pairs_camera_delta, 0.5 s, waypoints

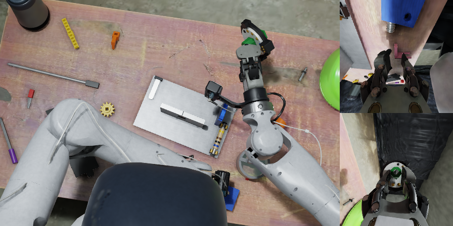R 194 -162 1084, -15 -96 23, -5 -23 -97, 29. L 31 201 1225, -10 14 99, -16 98 -15, 24. Camera 1303, 0 -15 -99

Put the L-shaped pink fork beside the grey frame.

R: grip=-29 | L: position x=-4 y=+4 z=+40 rotation rx=+0.4 ry=+0.3 rz=+0.2 grip=-1
